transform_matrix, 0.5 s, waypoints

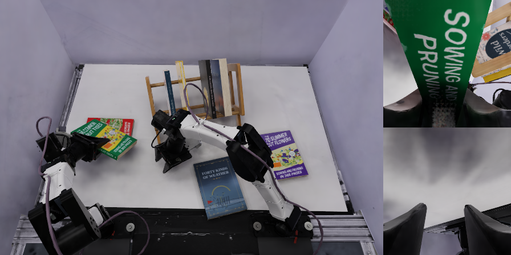R 221 113 43, -14 20 -97, -83 -56 0, 50. L 281 323 112, 78 -33 -53, 45 -29 84, 20. Camera -157 14 953, 51 -1 -86, -1 -100 0
right matrix: 0.546 -0.826 -0.138 0.221 -0.801 -0.564 0.200 0.113 -0.243 0.001 -0.970 0.043; gripper: 0.050
left matrix: 0.434 0.449 0.781 0.281 0.897 -0.293 -0.329 0.323 0.081 0.844 -0.530 0.112; gripper: 0.020

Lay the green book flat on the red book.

right matrix: 0.548 -0.825 -0.137 0.220 -0.802 -0.565 0.194 0.112 -0.238 0.004 -0.971 0.038
left matrix: 0.140 0.344 0.928 0.345 0.989 -0.094 -0.115 0.343 0.048 0.934 -0.353 0.112; gripper: 0.000
